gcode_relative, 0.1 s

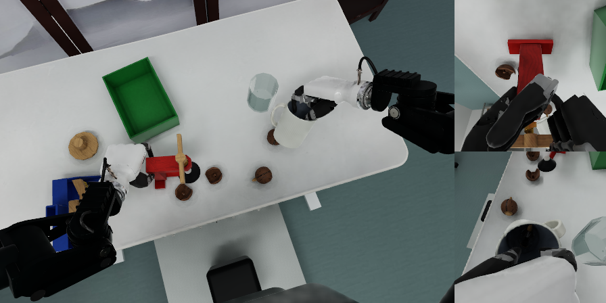R 420 -257 116, -26 56 -78, 96 25 -14, 25, tips -18 139 185, -14 180 189, -25 143 149, -46 147 143, -68 151 138. L 396 114 97, -8 -49 -87, 98 -18 1, 36, tips 44 115 189, 44 188 193, 49 130 148, 69 135 140, 89 138 129. Camera 191 -17 810, 26 -7 -96, -26 -96 0

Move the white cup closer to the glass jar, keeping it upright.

T1 G91 G1 X1.0 Y7.1 Z-16.2 A2.1 B1.8 C2.2 S62.6
T2 G91 G1 X0.0 Y0.0 Z0.0 A0.2 B0.0 C-0.1 S17.4
